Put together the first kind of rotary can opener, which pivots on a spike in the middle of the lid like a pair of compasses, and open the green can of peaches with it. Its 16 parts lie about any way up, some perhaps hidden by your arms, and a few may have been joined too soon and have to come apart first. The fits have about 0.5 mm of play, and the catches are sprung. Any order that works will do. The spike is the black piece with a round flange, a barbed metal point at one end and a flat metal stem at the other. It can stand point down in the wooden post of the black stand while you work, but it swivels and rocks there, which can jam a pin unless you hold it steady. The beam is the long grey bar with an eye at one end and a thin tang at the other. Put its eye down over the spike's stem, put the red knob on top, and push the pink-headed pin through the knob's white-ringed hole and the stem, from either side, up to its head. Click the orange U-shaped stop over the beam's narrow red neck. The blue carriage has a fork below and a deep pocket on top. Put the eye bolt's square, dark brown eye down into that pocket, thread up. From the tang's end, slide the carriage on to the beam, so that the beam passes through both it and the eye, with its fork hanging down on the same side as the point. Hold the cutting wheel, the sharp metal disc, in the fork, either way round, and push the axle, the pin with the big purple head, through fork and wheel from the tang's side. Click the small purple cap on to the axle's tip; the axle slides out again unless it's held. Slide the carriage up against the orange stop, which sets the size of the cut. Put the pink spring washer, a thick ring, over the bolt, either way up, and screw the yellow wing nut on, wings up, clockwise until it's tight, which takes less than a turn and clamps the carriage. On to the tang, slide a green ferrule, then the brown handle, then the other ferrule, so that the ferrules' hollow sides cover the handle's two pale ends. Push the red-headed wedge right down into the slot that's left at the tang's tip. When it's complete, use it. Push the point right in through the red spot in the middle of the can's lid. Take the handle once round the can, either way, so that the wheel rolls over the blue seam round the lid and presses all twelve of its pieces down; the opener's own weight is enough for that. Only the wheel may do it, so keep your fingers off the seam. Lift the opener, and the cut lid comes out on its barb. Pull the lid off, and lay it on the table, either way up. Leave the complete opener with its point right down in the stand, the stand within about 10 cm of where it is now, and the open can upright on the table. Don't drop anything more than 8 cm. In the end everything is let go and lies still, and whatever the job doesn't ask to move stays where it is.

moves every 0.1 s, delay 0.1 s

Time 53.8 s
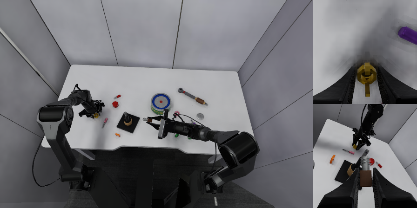C560 R493687334412526540527459587016 L418736363502600497588499547038

R519486522480517511490 L500503499
R523490525476519513490 L500492499
R524494526474520514490 L500481499
R526500525473520515490 L504471499500501499483
R527506523473520515490 L508463502501502498483
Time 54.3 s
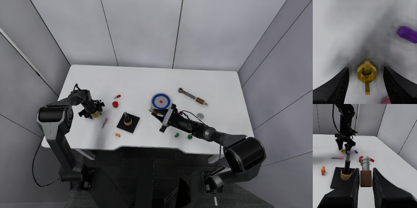C560 R500681343419525553552488585016 L419734363502600497588499547045

R526512521474519514490 L526456506504506492491
R525517518476518513490 L545452508505510487500
R521519514480514511490 L565451507506515482500
R518522510483511509490 L575452506507517479500
R511517505489507505490 L580456503508519477500
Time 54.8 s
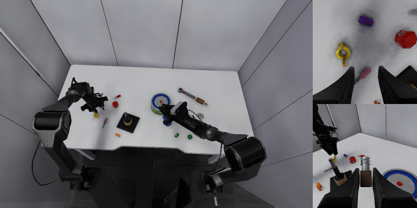C560 R510683353428528564569523568016 L432718364515599500592486536032

R505510501494503503490 L582459501508520475500
R502505499497501502490 L584461500509520474500
R501505498 L584462499510520474500
R501505498 L585461497511519474500
R501505498 L585461496512519474500
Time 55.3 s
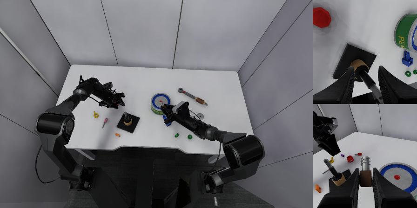C560 R512685354430529565571529564016 L465703363547588501588453510032

R501505498 L584461494512518473500
R501505498 L584461493512516473500
R501504498 L577465492510514475500
R501503499 L570467492510512478500
L555472493508509482500
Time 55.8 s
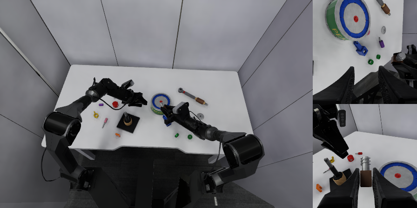C560 R512686354430530565571530563016 L497689357574567497566427484032

L544476494507507486500
L527483497504504491500
L515489500503501495500
L507493501502500497500
L505494501
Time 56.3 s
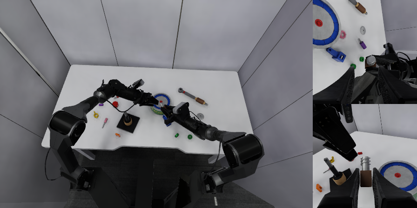C560 R512686354430530565571530563016 L509683355582557496555420475032

L505494500
L505494500
L505494500
L505494500
L505494500
L505494500
L504495500
L502496500
